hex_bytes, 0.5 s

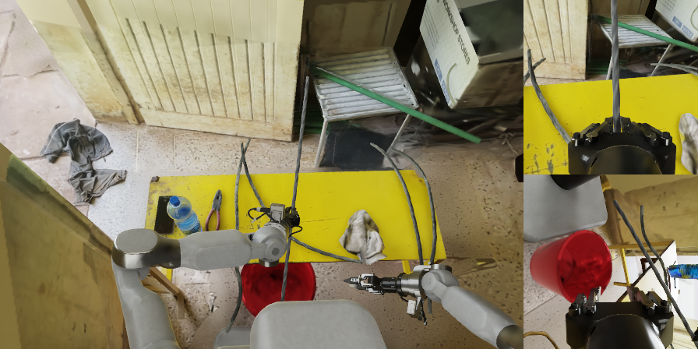R 271 1317 275, -77 62 17, -59 -78 18, 43. L 85 1227 513, 29 70 66, 96 -18 -23, 12. Camera 1912, -2 88 47, 100 2 0

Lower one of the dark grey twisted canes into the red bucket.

8008008008008008007E980F8D14FA75BD35944FFF
